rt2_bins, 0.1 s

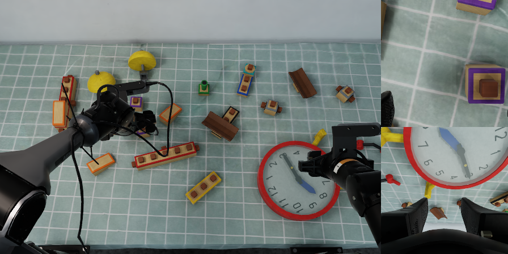R 234 -297 138, 52 -2 -85, -2 100 -4, 47. L 334 159 65, 26 5 -97, 18 -98 -1, 84. Camera -7 -3 852, 40 0 -92, 1 -100 0

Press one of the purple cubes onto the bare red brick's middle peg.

0 128 128 128 128 129 128 132 128 123 128 128 128 129 113
